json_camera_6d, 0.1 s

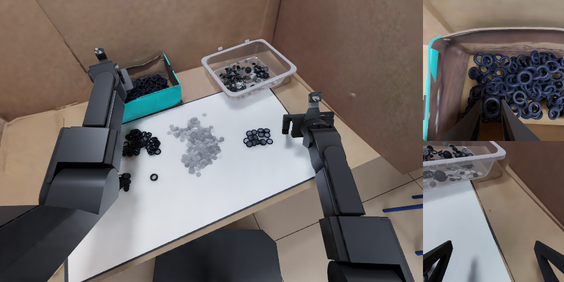R 304 -83 637, 10 -47 88, 99 -5 -14, 99. L -326 -178 663, -27 0 96, 89 -37 25, 23. Base. Camera 590, 0 -50 -87
{"right": {"position": [0.304, -0.083, 0.637], "rotation": [-0.109, -0.881, -0.460, 0.989, -0.048, -0.142], "gripper": 0.099}, "left": {"position": [-0.326, -0.178, 0.663], "rotation": [-0.360, -0.928, -0.099, 0.894, -0.373, 0.249], "gripper": 0.023}, "base": [0.000, 0.000, 0.000]}

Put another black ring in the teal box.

{"right": {"position": [0.304, -0.083, 0.637], "rotation": [-0.109, -0.881, -0.461, 0.989, -0.048, -0.142], "gripper": 0.099}, "left": {"position": [-0.326, -0.172, 0.676], "rotation": [-0.369, -0.926, -0.086, 0.890, -0.378, 0.254], "gripper": 0.019}, "base": [0.000, 0.000, 0.000]}
